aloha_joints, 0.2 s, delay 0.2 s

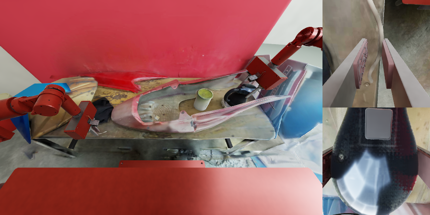R joints 11 60 -30 -32 124 82 -104, 593 -492 146, 6 14 -99, 98 18 9, 73. L joints 11 47 -7 -117 -84 93 14, 374 362 44, -3 0 -100, -100 -4 3, 16. Torso joints 289. Base. Camera 114 0 605, 61 0 -79, 0 -100 0
[0.184, 0.814, -0.114, -2.049, -1.475, 1.629, 0.252, 0.17, 0.186, 1.047, -0.527, -0.550, 2.172, 1.437, -1.809, 0.77, 0.289, 0.000, 0.000, 0.000]

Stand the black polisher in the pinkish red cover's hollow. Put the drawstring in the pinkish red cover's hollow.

[0.013, 0.894, -0.261, -2.017, -1.674, 1.762, -0.105, 0.00, 0.222, 1.092, -0.522, -0.458, 2.173, 1.520, -1.836, 0.34, 0.289, 0.000, 0.000, 0.000]
